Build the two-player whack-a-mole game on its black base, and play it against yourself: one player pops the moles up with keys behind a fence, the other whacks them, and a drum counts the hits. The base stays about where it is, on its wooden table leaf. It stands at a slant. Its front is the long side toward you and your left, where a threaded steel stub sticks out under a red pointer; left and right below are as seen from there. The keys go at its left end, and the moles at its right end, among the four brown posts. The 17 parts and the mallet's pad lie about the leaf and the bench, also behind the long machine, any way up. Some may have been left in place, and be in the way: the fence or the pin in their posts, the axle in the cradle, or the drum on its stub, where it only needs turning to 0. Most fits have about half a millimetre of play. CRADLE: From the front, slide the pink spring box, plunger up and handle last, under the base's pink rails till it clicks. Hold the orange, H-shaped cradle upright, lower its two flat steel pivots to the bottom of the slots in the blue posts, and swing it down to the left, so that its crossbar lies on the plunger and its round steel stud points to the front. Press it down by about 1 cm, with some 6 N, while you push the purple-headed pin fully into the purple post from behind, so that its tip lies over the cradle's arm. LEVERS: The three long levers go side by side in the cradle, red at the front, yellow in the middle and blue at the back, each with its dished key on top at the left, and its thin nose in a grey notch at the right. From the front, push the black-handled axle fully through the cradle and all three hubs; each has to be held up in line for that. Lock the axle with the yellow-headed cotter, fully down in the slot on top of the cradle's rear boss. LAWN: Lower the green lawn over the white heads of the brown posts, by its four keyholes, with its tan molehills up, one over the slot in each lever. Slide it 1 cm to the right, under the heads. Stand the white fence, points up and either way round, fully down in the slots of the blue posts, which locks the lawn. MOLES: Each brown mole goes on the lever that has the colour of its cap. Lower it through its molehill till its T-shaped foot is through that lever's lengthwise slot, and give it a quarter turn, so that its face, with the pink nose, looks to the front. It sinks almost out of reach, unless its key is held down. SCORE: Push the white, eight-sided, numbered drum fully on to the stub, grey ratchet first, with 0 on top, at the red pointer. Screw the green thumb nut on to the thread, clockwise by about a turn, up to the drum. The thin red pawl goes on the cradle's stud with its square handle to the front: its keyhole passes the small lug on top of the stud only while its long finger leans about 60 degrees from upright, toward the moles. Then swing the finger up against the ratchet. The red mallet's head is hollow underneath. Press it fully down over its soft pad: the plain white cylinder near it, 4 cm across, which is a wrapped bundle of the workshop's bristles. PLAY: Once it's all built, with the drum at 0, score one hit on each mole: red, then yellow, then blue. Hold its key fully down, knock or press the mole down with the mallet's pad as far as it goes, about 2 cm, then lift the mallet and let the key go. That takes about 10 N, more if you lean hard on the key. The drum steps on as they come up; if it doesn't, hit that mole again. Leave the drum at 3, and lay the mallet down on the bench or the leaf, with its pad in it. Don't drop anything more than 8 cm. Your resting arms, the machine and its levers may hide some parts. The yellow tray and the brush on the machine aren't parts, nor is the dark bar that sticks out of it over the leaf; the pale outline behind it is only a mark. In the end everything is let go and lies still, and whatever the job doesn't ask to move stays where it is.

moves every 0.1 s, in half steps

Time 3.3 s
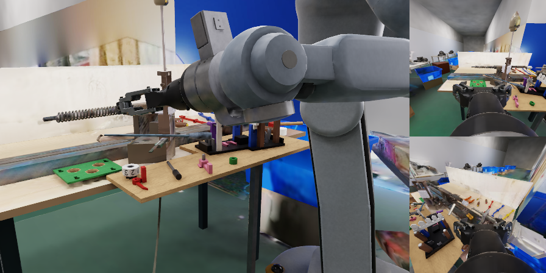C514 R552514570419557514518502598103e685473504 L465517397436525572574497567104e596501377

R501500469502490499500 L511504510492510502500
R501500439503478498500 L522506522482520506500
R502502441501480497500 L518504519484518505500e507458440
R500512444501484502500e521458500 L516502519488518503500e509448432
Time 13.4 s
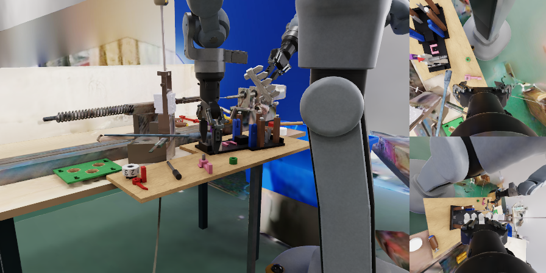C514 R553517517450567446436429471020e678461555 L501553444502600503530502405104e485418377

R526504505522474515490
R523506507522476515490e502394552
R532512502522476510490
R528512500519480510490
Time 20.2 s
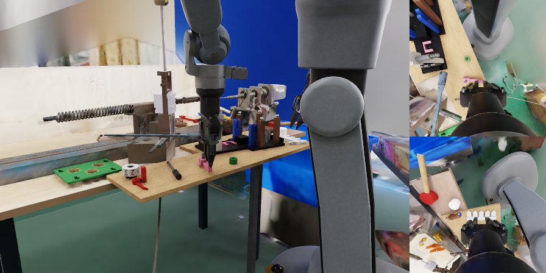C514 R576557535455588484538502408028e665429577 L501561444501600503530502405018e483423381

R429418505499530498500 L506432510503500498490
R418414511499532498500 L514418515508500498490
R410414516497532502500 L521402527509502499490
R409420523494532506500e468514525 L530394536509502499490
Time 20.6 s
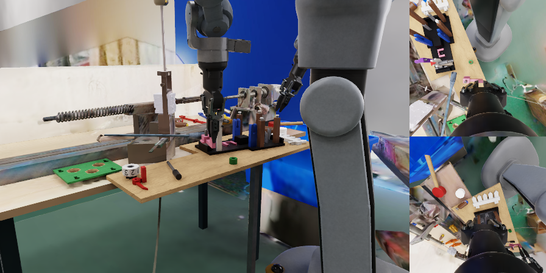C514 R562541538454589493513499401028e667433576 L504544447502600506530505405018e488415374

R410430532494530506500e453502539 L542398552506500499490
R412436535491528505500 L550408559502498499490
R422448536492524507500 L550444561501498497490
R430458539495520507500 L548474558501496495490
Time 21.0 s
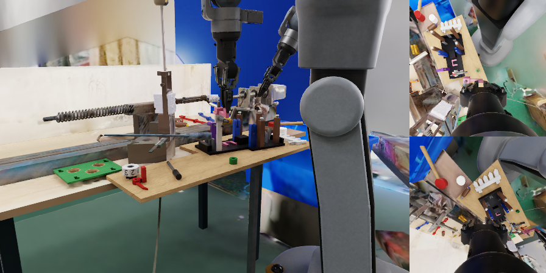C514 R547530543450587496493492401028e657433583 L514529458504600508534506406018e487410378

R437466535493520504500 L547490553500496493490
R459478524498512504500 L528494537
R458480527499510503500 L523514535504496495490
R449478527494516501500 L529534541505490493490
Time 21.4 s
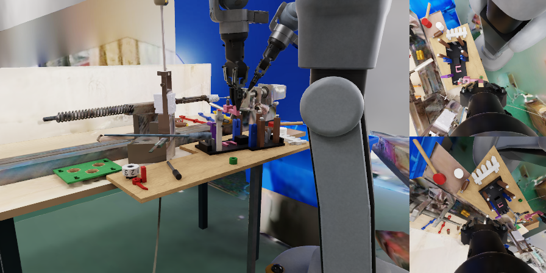C514 R538526547449586498483487402028e649429588 L521530467508599510537506407018e482413387

R434472538495520503500 L536542546504490491490e474530562
R458484527497512502500 L523528531503494494490e483508547
R455488526498512501500 L511536523498494501490
R444488528496518500500 L513554527496492505490
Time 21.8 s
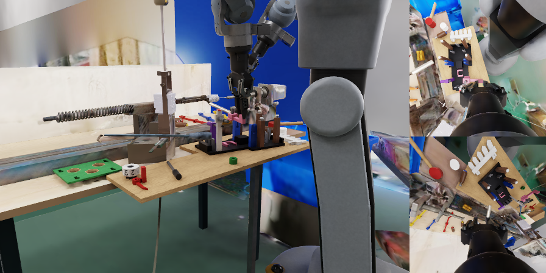C514 R528522551448585500472483406028e637423593 L526538474510599512543506410018e478417400

R433484537498518501500 L522562534495492503490
R457492525500512500500 L506542518495494503490
R454496524501514497500 L495538515495496507490e505474599
R444500523500520496500e418478511 L498550517493494508490e513476625
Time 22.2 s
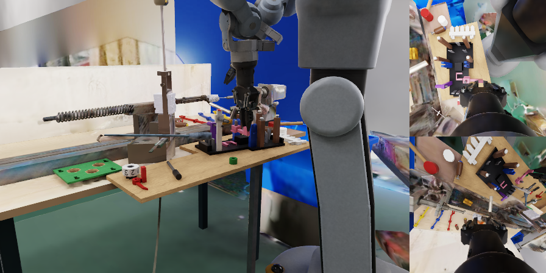C514 R518521556450586506460482410028e623417595 L529548478507599508547504412018e477414422

R427496533502520496500e407478508 L500558521492496510490
R457500521501512497500 L495536512495498507490
R453504523502514496500 L497528506496498505490e516496563
R443512522503522494500 L497530506496498505490e517496564
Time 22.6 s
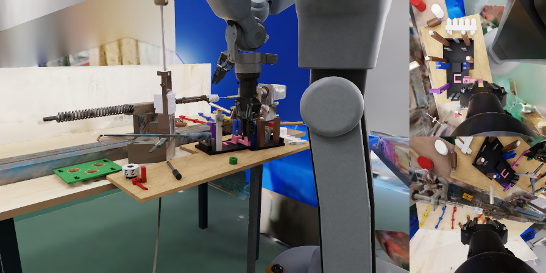C514 R508521559454588512449485415028e608413596 L530556481503600505548503413018e479414439

R426508527506524494500 L494532513495500507490
R457506518502514496500 L497520506
R457510518504514495500 L499508503
R445520521505522493500 L498500504e513480522
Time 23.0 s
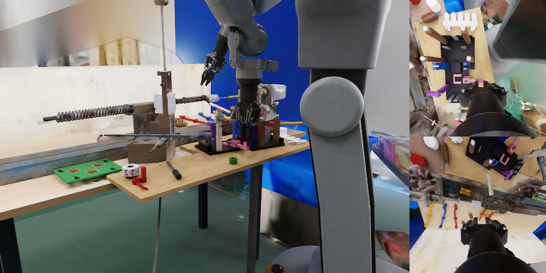C514 R498523562460589520437489423028e591412593 L530559481500600503549502413018e481416445

R433518520508522493500 L498500504e515476526
R436522526507522492500 L493498504
R436528526504524491500 L496500500
R437528527505524493500
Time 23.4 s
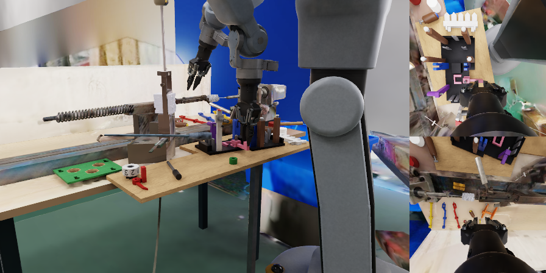C514 R486528565470591529425497434028e572414587 L529559482500600503548502413018e482413449

R441532530505522493500 Le508486514
R440536528503522494500 Le509486516
R439540531503524494500 L494500501
R460524523502516496500 L496500500
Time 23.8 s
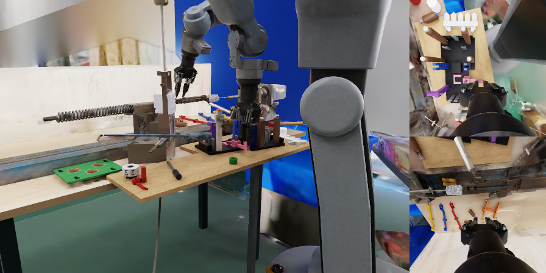C514 R475535568479591535416502445028e558420580 L529559482500600503548502413018e483412450

R464526526498514497500
R460540530497518495500
R452550533497522495500
R470532524498514497500
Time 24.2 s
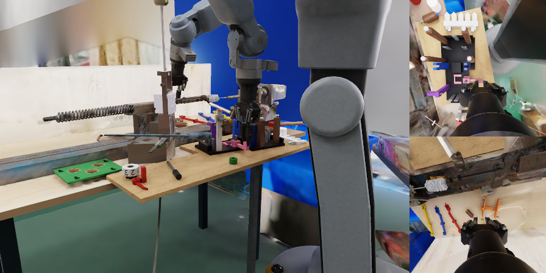C514 R468543571487593534411504455028e550428574 L529559482500600503548502413018e483412450

R476528526497512499500
R476534523496512498500
R477538520496510498500
R480528521497508499500 Le504492507
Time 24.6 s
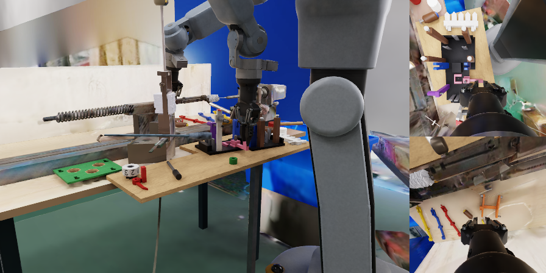C514 R464549574491594533408505461028e546434570 L529559482500600503548502413018e484412450

R484518516497506499500 Le504492507
R488516512497504499500
R489514509498504501500
R492514510
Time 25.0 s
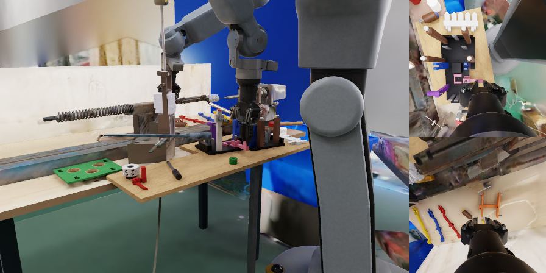C514 R462552576492594532407505464028e544437568 L529559482500600503548502413018e484411451

R492512507497504499500
R492512507
R493510508
R495512507498502501500
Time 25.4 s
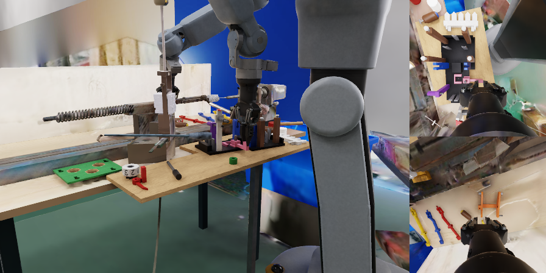C514 R461555577494595531406505466028e543440566 L529559482500600503548502413018e484411451

R495508503
R497502502
R496498500
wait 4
L500506507501498497507
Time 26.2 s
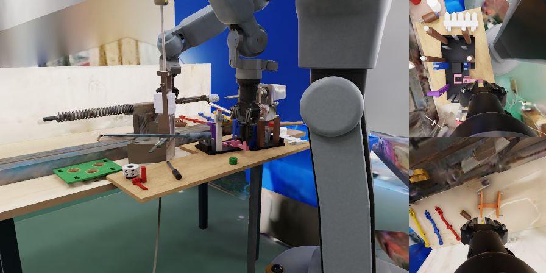C514 R460556578493595530406504466028e543440566 L529559482500600503549502413018e484411451

L497510511
L497512511
L496508509
L497504511
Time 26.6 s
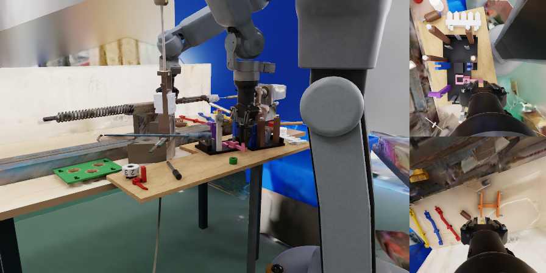C514 R460556578493595530406504466028e543440566 L528561484501600503549502413018e484412452

L495500512
L495500515
L496500514
L495500512e496506493
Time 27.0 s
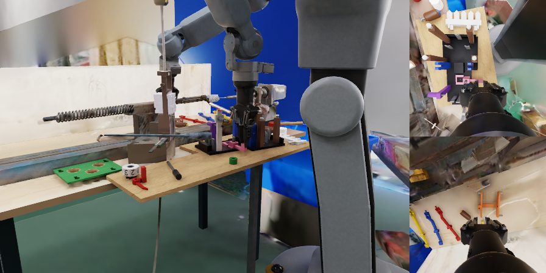C514 R460556578493595530406504466028e543440566 L528561484502600502549501413018e484412453

L495500512e495506491
L495500512
L495498512
L495498512
L495500512
L495500512
L495498512
L495498512
L495500512
L495500512
L495498512
L498500508502500499490
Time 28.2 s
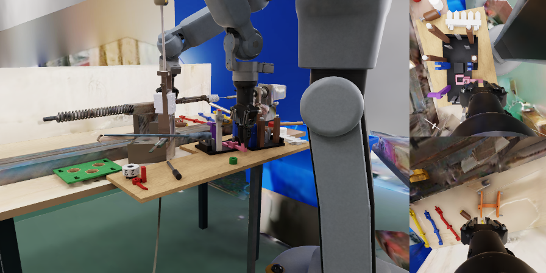C514 R460556578493595530406504466028e543440566 L528561484502600502549500413018e484413452

L502500503
L504500500
L507500496
L509496492
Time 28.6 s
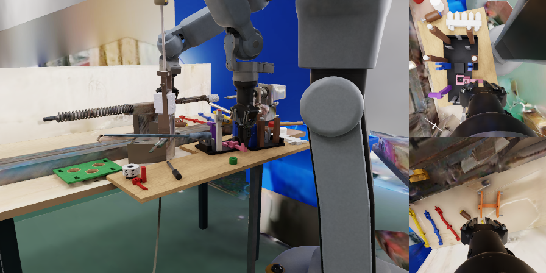C514 R460556577493595530406504466028e543440566 L528561484502600503549502413018e484413451

L511492487
L507494492499500498490
L501496497498502497490
hold
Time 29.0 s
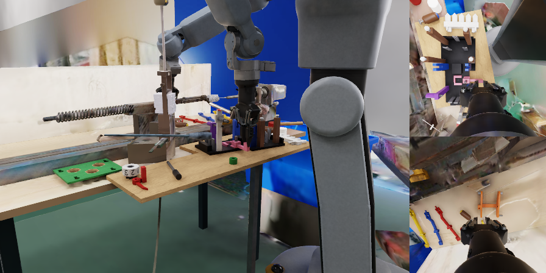C514 R460556577493595530406504466028e543440566 L529560483503600502549500413018e484412450

hold
hold
hold
L499504503498500501507
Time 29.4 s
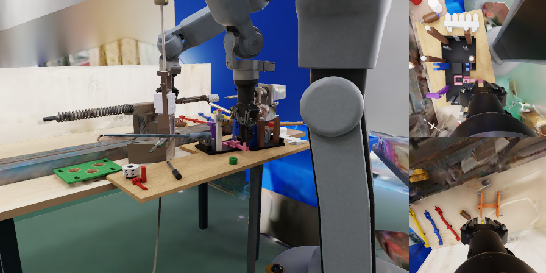C514 R460556577493595530406504466028e543440566 L529560483503600502549500413018e484412451

L499508505
L496506509
L494502510
L495500515
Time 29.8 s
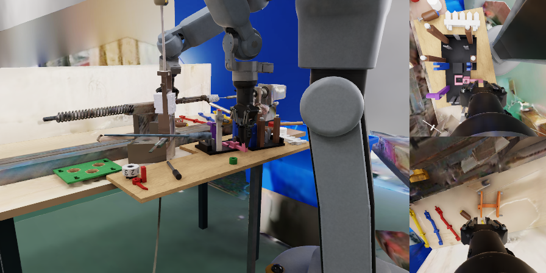C514 R460556577493595530406504466028e543440566 L528561484503600500549499413018e484413452

L492500518
L495500512
L496500509
L499500505
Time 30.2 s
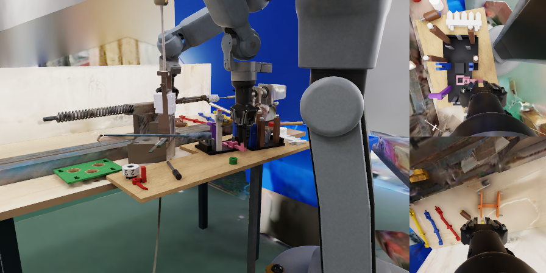C514 R460556577493595530406504466028e543440566 L528561485503600500549499413018e484412452

L499500505
L499500505
L499500505
L499500505
L499500505
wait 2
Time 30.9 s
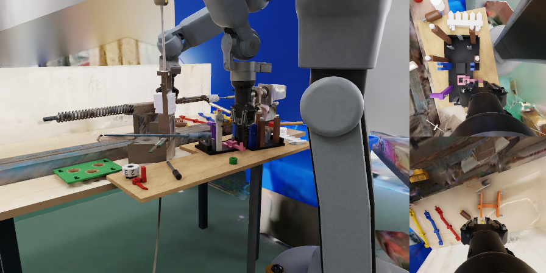C514 R460556577493595530406504466028e543440566 L527561486503600501549500413018e484412453

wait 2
L499498503500502500490
L498498508
L495500512
L494500513499498498490
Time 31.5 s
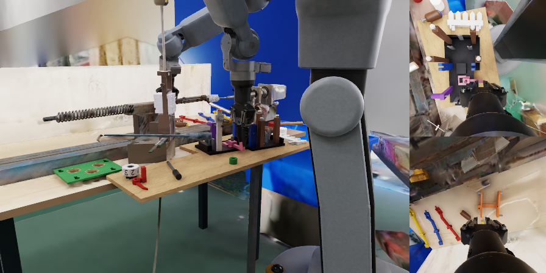C514 R460556577493595530406504466028e543440566 L527561487503600500548499412018e485412453

L493500516e495510491
L491500517e492512491
L493500516
L491502517
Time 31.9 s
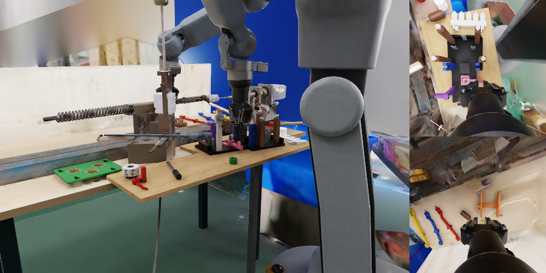C514 R460556577493595530406504466028e543440566 L525561490503600500549499413018e484413452

L494500513
L494500510
L497500506e496506493
L497500506e495508491
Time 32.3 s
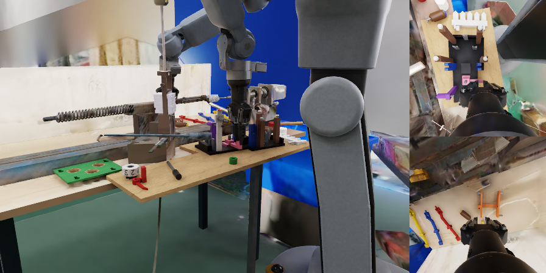C514 R460556577493595530406504466028e543440566 L525561491503600499548498413018e484414453

L499502505
L497502506
L497500506
L497500506
L497500506
L497500506
L497500506
L499500505
L499500505
L499500505
L497500506
L497500506502498499515
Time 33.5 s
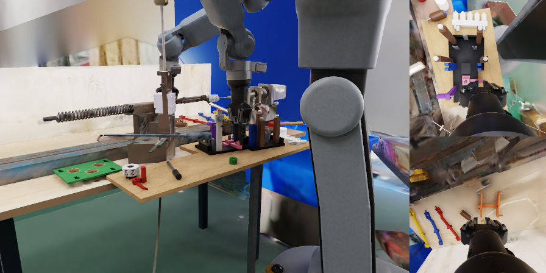C514 R460556577493595530406504466028e543440566 L525561491504600499549498413019e484414452

L498500504502500499515
L498500504500500500512
hold
hold
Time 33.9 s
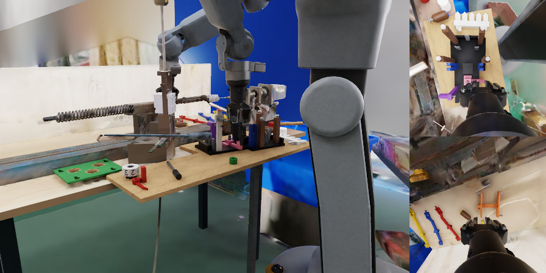C514 R460556577493595530406504466028e542441566 L524561492504600500549498413031e484415452

L501500495
L501500495
R497524502 L500500496
R492540507497500499500
R498546508
R498528513 L499488498
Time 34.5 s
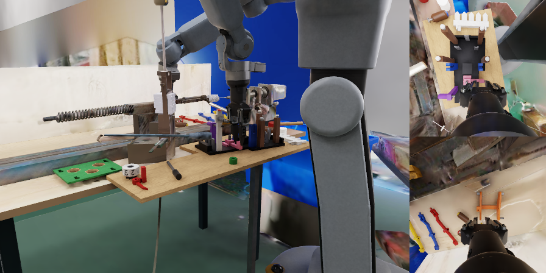C514 R459562578493596529406504466028e541445563 L524561492504600500549498413031e484414452

R499516510 L500478500
R500512507 L501476502
R501512506 L502480499
R502510503 L501484497e496490486
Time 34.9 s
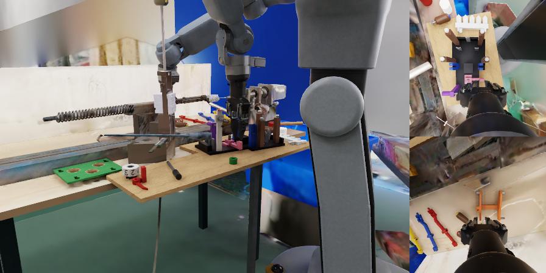C514 R458564579493596529406503466028e540447561 L524557492504600500549498413031e484411451

R502508503 L501484497
R503508505 L502484499
R503510505 L500484500
R502508503e493496492 L502488499
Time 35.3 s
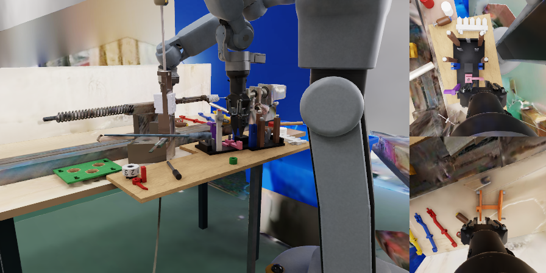C514 R459565579493596528406503466028e540448561 L524554492504600500549498413031e484409450

R501504502500500500473e493494492 L502494499
R500498504502500499473
R501498506500500500482
R502500503500500500494
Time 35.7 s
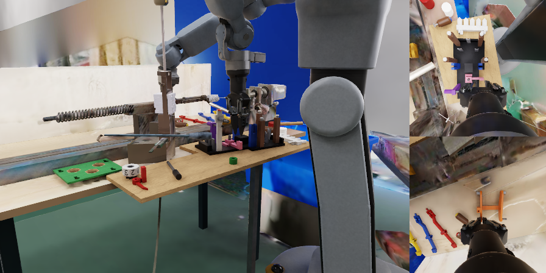C514 R458566579493596528406503466007e539447560 L524554492504600500549498413031e484409449

R502500503500500500494
R502500503502502499494
R502500503
R502500503
R504502502
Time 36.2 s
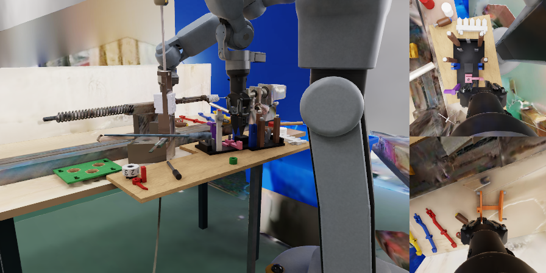C514 R458565579493596529406504467007e539447560 L524554492504600500549498413031e484408448

R505502504
R504502502
R504502502
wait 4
R501478502 L502470480508490498500
R501456502 L503440461516482495500
R499426503502496511494 L502422436516478491500
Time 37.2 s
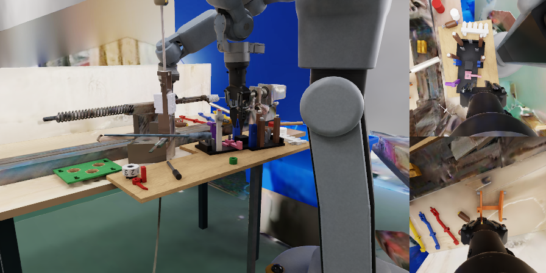C514 R459560580493595530406504467007e542443563 L523545487506600507557503418031e482403435

R502412503503494521494 L504416428515476489500e512414370
R513404495504488527494 L491418422507474489500e534400383
R520398483506484531494 L480418419499476487500
R533398476508480530494 L465424423489474485500
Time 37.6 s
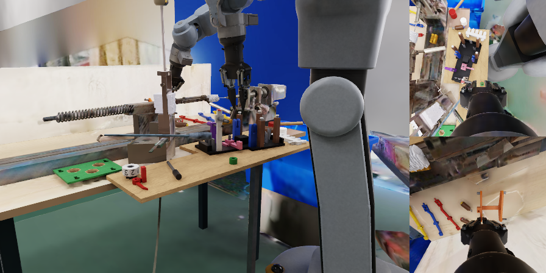C514 R462541583472590534409487461007e556427579 L521529471514598511571498430031e487386411

R539402472508478530494 L453430428482476485500e558424433
R542418473507478524494 L445446442482482489500e551436473
R540434474506480518494 L439462450483484494500
R535440477506482518494 L448470451483486494500
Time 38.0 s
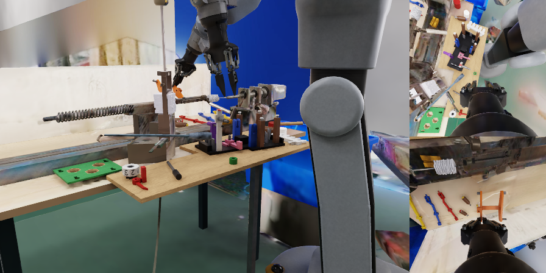C514 R469526580453581534418475448007e572416588 L512518459522598500578482440031e496375401

R520464483503490510494 L464482475490492499500
R527468482502488508494e538474510 L464494470500494504500e519482482
R533454481507482512494 L462500450506492506500e527486454
R543446482508480514494 L455500438506490506500
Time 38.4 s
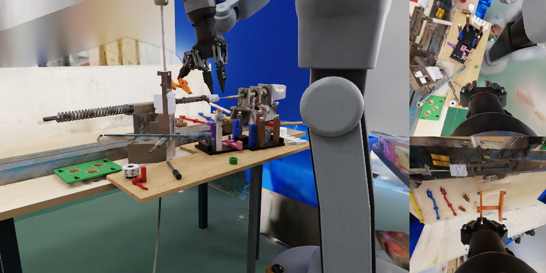C514 R475518579444576533426472439007e583411591 L504517451519598501582485445031e501372395

R526468480502488508494 L475500461502494503500
R527468479502488508494 L473506465506494506500
R535458480505482513494 L459514454511494510500
R546454476505478513494 L453518444512492512500
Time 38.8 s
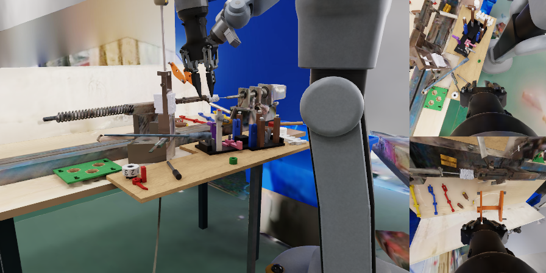C514 R482512576435571529435469430007e595409594 L496518442513599508585493447031e505373385

R532472479504486507494 L473510465507494508500
R529472478504486507494 L470510469501494506500e510514462
R537464476505482509494 L455516462501494509500e505518465
R548462472503480510494 L442520453499490510500
